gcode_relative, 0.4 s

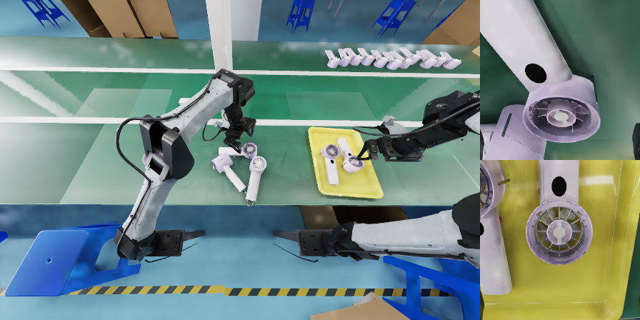R 275 -482 127, 9 -2 -100, -6 -100 1, 98. L 367 -13 78, -20 -28 -94, 87 -50 -4, 97. Camera 52 12 550, 44 -1 -90, 0 -100 2

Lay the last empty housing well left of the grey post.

T1 G91 G1 X-0.1 Y-0.7 Z0.0 A0.0 B0.0 C0.0 S98.2
T2 G91 G1 X-9.9 Y-12.2 Z-36.0 A0.6 B-1.1 C0.5 S98.0
